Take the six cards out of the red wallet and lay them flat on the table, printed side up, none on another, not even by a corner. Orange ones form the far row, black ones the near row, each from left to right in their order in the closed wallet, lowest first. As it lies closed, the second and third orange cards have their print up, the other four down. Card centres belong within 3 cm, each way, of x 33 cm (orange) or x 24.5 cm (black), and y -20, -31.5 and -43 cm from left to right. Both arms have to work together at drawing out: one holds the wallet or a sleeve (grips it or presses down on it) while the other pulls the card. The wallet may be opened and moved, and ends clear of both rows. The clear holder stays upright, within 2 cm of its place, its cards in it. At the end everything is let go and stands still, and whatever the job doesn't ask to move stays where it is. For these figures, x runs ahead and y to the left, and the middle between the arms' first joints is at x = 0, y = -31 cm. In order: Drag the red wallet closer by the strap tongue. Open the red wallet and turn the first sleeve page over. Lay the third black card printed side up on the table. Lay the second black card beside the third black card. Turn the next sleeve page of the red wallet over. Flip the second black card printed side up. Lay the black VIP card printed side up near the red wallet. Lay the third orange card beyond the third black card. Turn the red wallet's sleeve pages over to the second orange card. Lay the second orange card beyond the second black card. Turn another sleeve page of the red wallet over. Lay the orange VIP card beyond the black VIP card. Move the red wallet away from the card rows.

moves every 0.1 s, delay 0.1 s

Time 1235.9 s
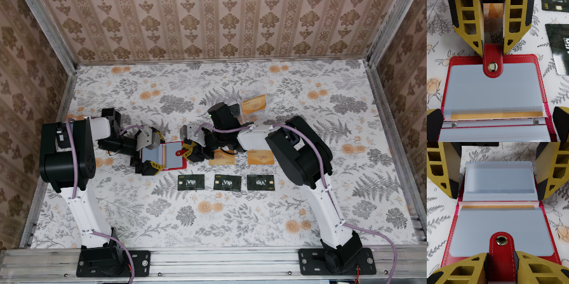C560 R469735376414550494494501600021 L454734375582557504506498400094

hold
L500503500
L501504500500499500500
L502505500
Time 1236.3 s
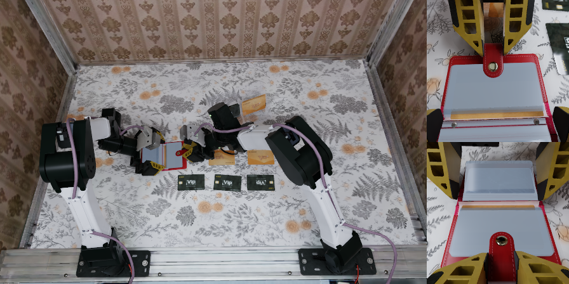C560 R469735376414550494494501600021 L454734375582557504506498400094

L502506500
L502505501501499500500
L502504502
L501502502
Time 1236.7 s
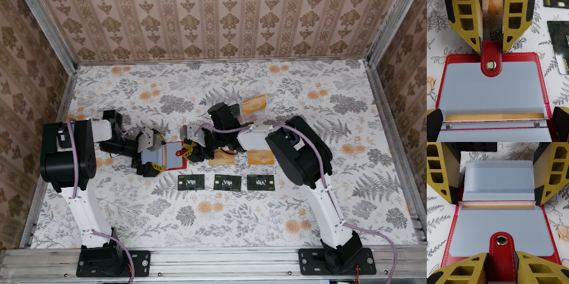C560 R469735376414550494494501600021 L455736374582557505507498400094

L501501502
hold
hold
hold
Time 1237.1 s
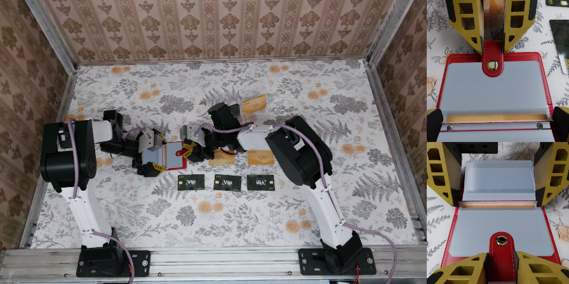C560 R469735376414550494494501600021 L455736375582557505507499400094

hold
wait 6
L500500500499499500494
L500500500499499500494
L500500499499500500488
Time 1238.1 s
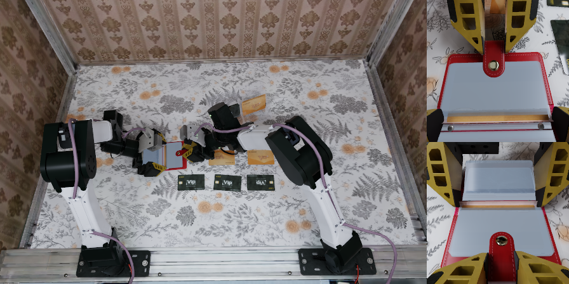C560 R469735376414550494494501600021 L455736375582557506508499400091

L499501500500500501488
L499500499500500501492
hold
hold
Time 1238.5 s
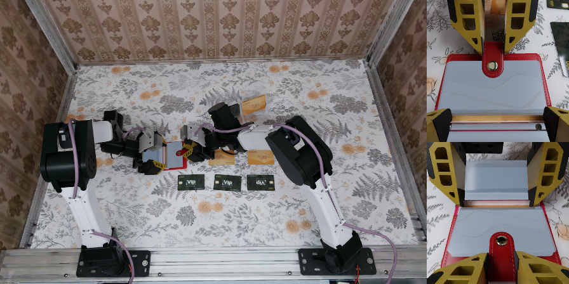C560 R469735376414550494494501600021 L455736375582557506508498400078

hold
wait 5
L498498500501501501517
L497496500501501501517
L495495500501500501510
